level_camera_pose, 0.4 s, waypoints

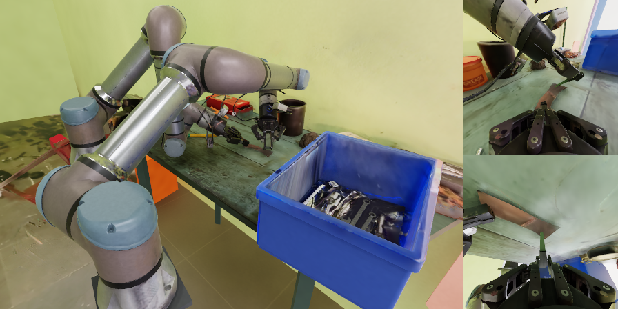R 142 447 882, -5 60 -80, 100 0 -6, 20. L 62 486 987, 85 53 -6, -8 1 -100, 0. Camera 503, 0 48 88, 100 -1 0
R536612470495560420600500494020 L515621497585553494492501400000

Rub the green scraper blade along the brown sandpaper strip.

R536611471495560420600500494000
